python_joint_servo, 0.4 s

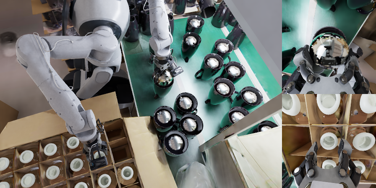R joints -19 71 -10 -115 31 20 33, -56 -686 245, 11 -41 -91, -97 -25 -1, 68. L joints -16 -112 14 -68 -20 27 -56, 318 -250 221, 15 -26 -95, -87 -50 0, 105. Camera 129 -823 1147, 4 45 -89, 100 -8 0
right.servo_j([-0.332, 1.240, -0.178, -1.999, 0.535, 0.346, 0.582])
right.gripper.move(0.068)
left.servo_j([-0.279, -1.957, 0.249, -1.192, -0.345, 0.464, -0.972])
left.gripper.move(0.105)

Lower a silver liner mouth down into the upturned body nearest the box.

right.servo_j([-0.321, 1.214, -0.195, -1.979, 0.530, 0.351, 0.570])
left.servo_j([-0.222, -1.955, 0.234, -1.186, -0.274, 0.467, -0.986])
left.gripper.move(0.065)
